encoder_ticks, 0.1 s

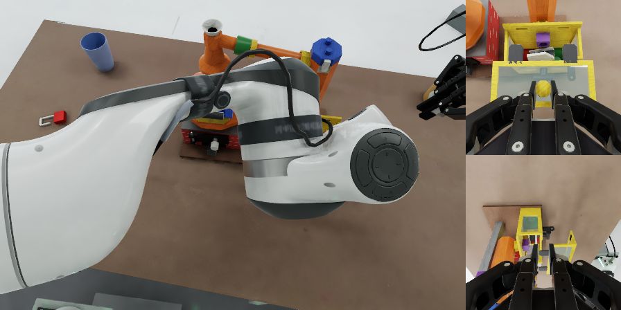R joints 44 -1 -44 -100 24 93 84, 538 -298 303, -8 41 -91, -100 -8 6, 17. L joints -45 11 -16 -101 35 124 -76, 453 -110 216, 50 2 -87, 3 -100 0, 22. Camera 140 4 763, 45 8 -89, 19 -98 1
2546,2033,1545,915,2318,3110,3006,17,1533,2176,1861,901,2450,3454,1182,22

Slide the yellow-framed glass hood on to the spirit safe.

2546,2033,1545,915,2318,3110,3006,17,1541,2203,1867,923,2453,3459,1176,0
